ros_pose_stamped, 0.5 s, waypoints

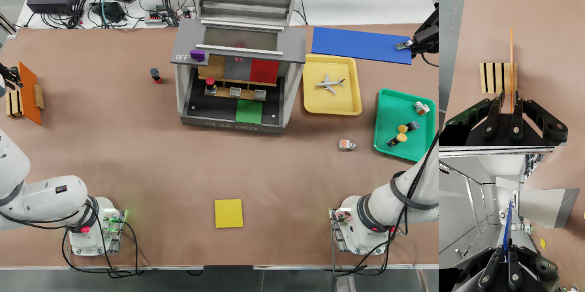R 469 -550 416, -21 98 -2, -1 -2 -100, 5. L 530 914 143, 1 1 -100, 33 -94 0, 26. Camera -88 16 1042, 35 1 -94, 0 -100 -1
right_pose: {position: {x: 0.4694, y: -0.5504, z: 0.4165}, orientation: {x: -0.711, y: -0.071, z: 0.077, w: 0.696}}
right_gripper: {position: 0.0054}
left_pose: {position: {x: 0.5302, y: 0.9141, z: 0.1432}, orientation: {x: -0.986, y: -0.169, z: -0.003, w: 0.003}}
left_gripper: {position: 0.0258}

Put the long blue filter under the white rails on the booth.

right_pose: {position: {x: 0.4869, y: -0.5220, z: 0.3975}, orientation: {x: -0.707, y: -0.066, z: 0.071, w: 0.701}}
right_gripper: {position: 0.0000}
left_pose: {position: {x: 0.5300, y: 0.9140, z: 0.1434}, orientation: {x: -0.986, y: -0.169, z: -0.003, w: 0.003}}
